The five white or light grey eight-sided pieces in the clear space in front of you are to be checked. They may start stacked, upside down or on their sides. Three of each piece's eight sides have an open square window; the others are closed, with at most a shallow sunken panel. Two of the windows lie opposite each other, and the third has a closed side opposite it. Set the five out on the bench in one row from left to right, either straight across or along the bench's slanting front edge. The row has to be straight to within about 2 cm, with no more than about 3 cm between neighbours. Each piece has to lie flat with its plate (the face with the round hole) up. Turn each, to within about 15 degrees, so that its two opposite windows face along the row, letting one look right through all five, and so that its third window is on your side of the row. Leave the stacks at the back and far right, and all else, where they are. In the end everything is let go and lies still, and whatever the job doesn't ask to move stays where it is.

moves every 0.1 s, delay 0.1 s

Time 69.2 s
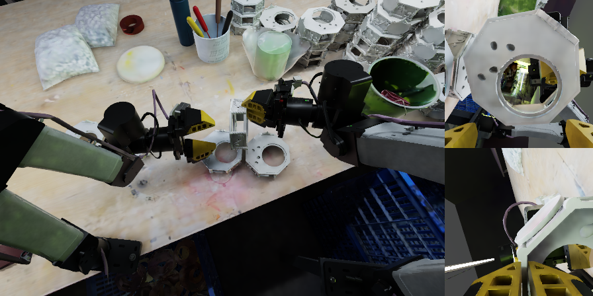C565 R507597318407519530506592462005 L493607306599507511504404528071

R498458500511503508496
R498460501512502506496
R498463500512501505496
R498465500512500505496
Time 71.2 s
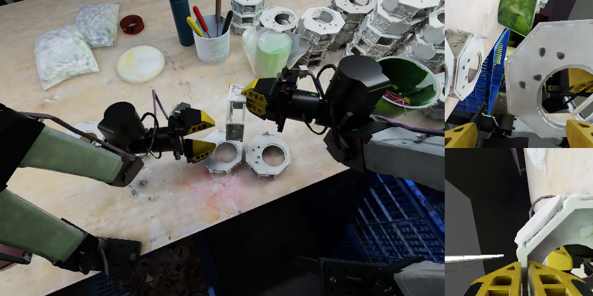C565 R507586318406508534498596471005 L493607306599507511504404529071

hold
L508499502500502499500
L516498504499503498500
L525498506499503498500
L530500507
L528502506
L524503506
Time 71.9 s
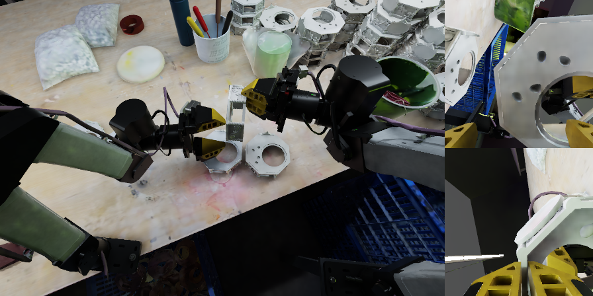C565 R507586318406508534498596471005 L500606306600506507504404528071

L515503506
L509503506
L505503506
L504503505
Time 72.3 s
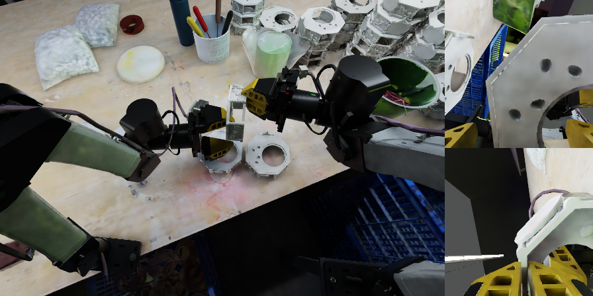C565 R507586318406508534498596471005 L504606307600506508503404528071

L504503504
L504504503
L504503502499500500460
L503501501500500500460
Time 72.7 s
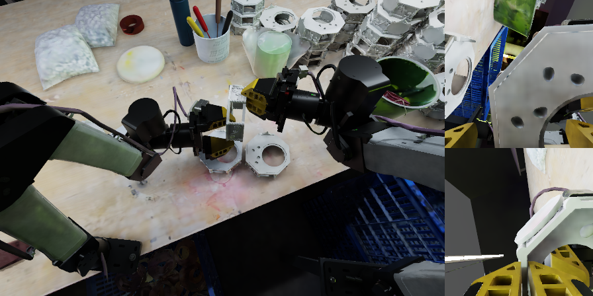C565 R507586318406508534498596471005 L505607308599506508504404529061

L501499500500500500460
L501499499501500500463
L501499499502501500463
L501499499502501500463
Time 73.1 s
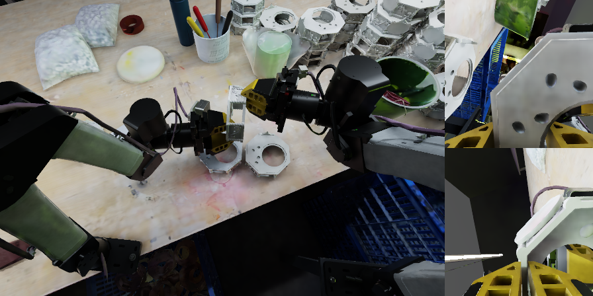C565 R507586318406508533498596472005 L505607308599506509503405531037

R500500501499501501518
R500500500499501501518
R500500500500500501514
hold
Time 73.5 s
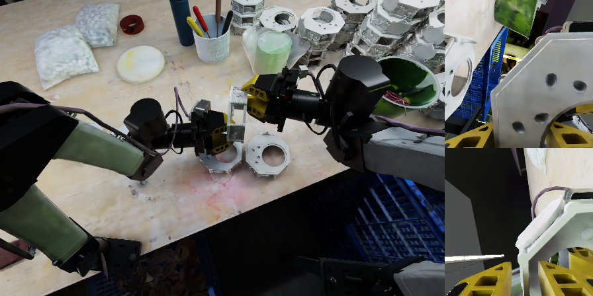C565 R507586318406508534497596471021 L505607308599506508503404529037

R500502499
R500503499
R514501494 L497500501
R529500489 L494500502
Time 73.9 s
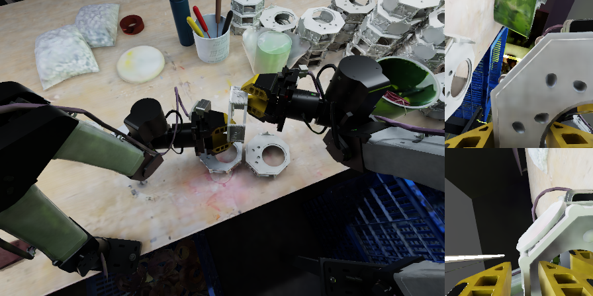C565 R507586318406507534497596472021 L505607308599506508504404529037

R531499486 L494500502
R535491484 L494500501
R532489480502497500500 L493500502
R528492480501496496500 L490501500499499505490
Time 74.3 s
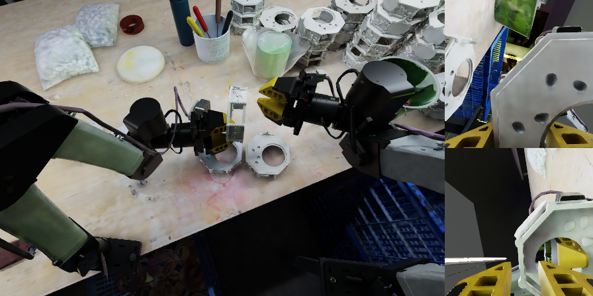C565 R516586317407507537496596471021 L505607308599506508504404529037

R523495483501496493500 L487502499498497510490
R518496485501496491540 L484502497497496515490
R516496486500496490540 L482503497497495517490
R517493488501496490530 L479511497495494520490
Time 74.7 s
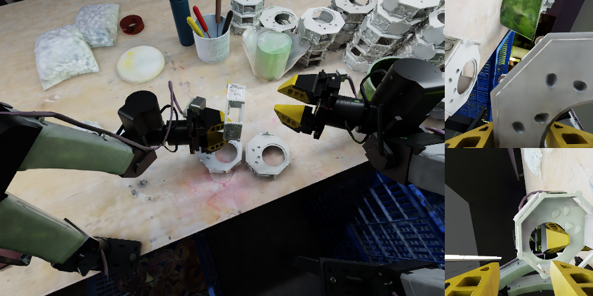C565 R524585314408512537501596472050 L502605308599514510510405529037

R517491489501496490510 L477518498493494522490
R517492488501496491505 L475517498493493524490
R517493487500496491500 L473514497494493525490
R516493486500496491500 L469513495494493526490
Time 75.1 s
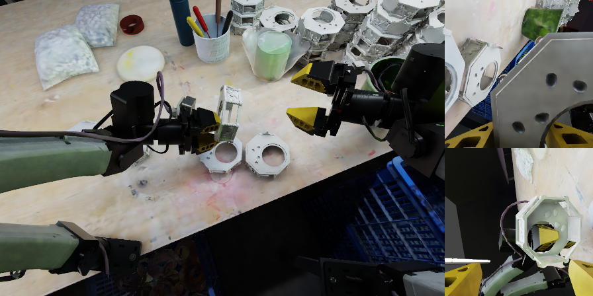C565 R530583313409520537510596473069 L497606308593533514527409532036

R516491485500496491500 L466514494493493527490
R517489485501496490500 L463516493492492529490
R517489484501496490500 L462516491492492529490
R518488483501496490500 L460516490493492529490
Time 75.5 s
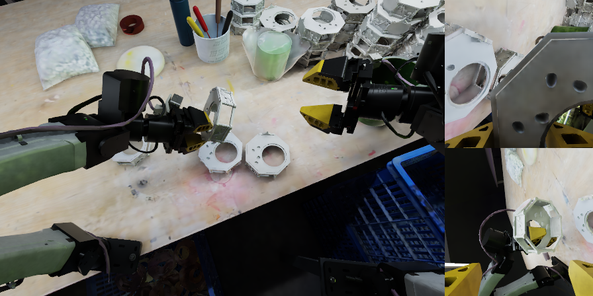C565 R535581313411529537520595474069 L489607308582554518545419537036

R518489482500496490500 L458515490493492529490
R519488482500497488500 L458514490493492529490
R519488483500497487500 L458512490493491529490
R523489483499498489500 L458512490494491529490
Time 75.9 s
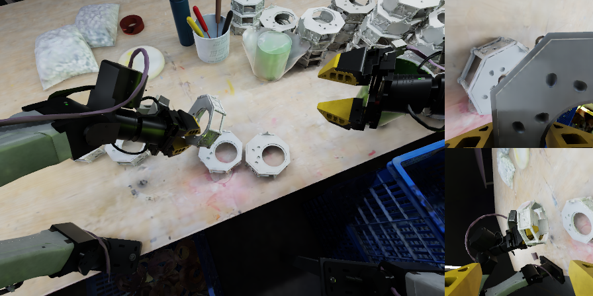C565 R541577312414537536530593477069 L480610306563575520562435544036

R528490482498498491500 L459511489494491529490
R521496484496498494500 L460511489495492529490
R510501485495497497500 L462511489495492529490
R500503485495497499500 L464514489494492529490
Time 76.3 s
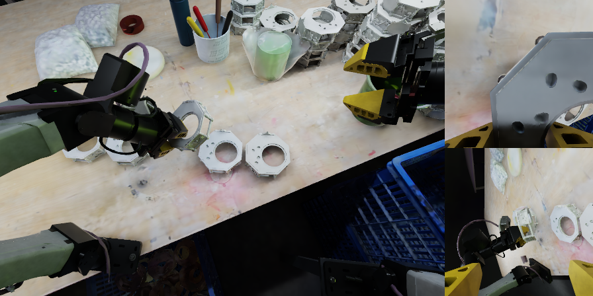C565 R550573310419543538538590479069 L470613306541589521573454551036

R498501488496497500500 L465517490493491529490
R498499491497498501500 L472514491494492522490
R499498492 L474513492495492521490
R499498493 L476510493496492520490
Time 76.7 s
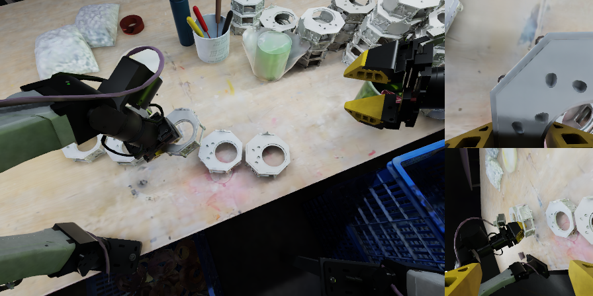C565 R550574308418545536540589478069 L464617304519596519579474555036

R499497495 L478510494496492519490
R499497497 L481508494497493515490
R499496499 L482507494497493514490
R499496499 L483506494497493514490
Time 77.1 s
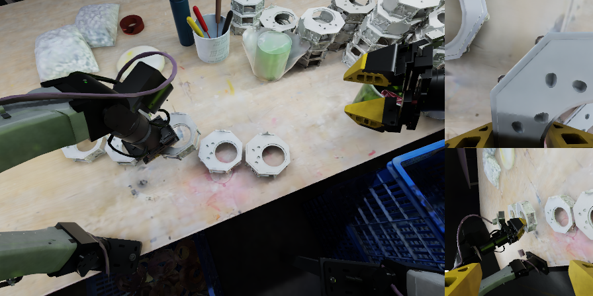C565 R550574307418546534540589476069 L460619304505598517580486558036

R499497500 L484508494497493515490
R499498500 L484508494497493516490
L483507493497494515490
L484504494498495512490
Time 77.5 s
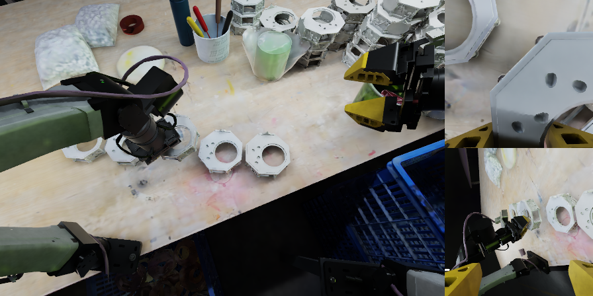C565 R549573307418545534539589476069 L460622304495599516579494560036

L485501494499495509490
L487499494499496507490
L488499493498496506490
L489500493498497506490
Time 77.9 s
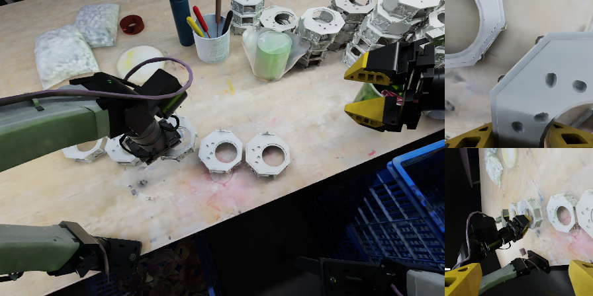C565 R549573307417545534539589477069 L459623304491598516579497562036

L489500493498497506490
L491500494498497505490
L493500496499498504490
L496500498
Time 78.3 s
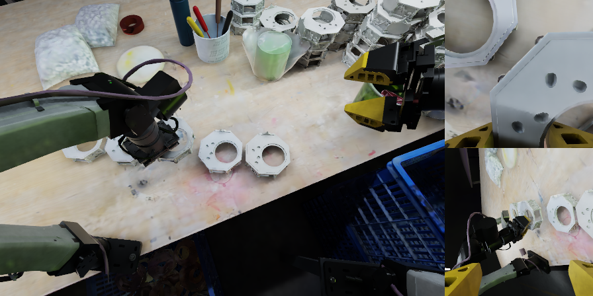C565 R549573307417545534539589477069 L456623303487598515577500564036

hold
hold
hold
hold
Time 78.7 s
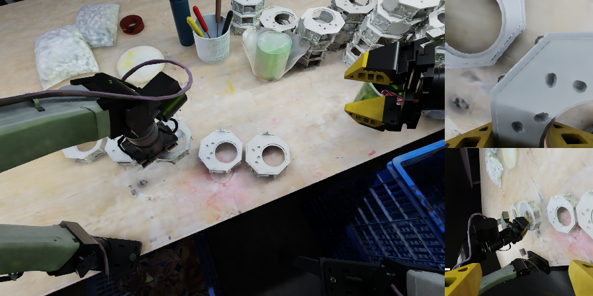C565 R549573307417545534539589477069 L456623302485598514577502564036

hold
L502510500500499499490
L503519500500498498490
L503527500500498498490
L501531498
L502526499
L503520500
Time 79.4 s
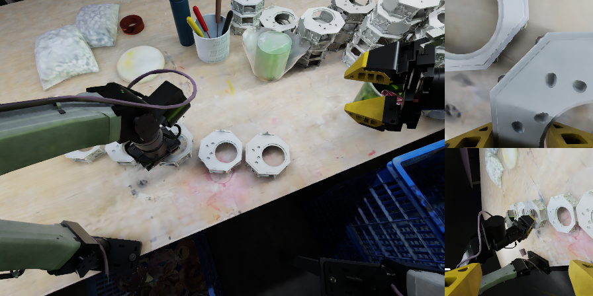C565 R549573307417545534539589477069 L456629302484598513576503565036

L503513501
L502509499
L501506498
L500506496
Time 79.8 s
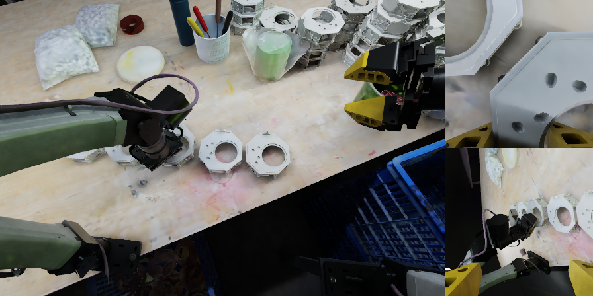C565 R549573307417545534539589477069 L456632303486598515576501566036

L499506496
L499506495
L499505496499500499535
L500503497499500499535
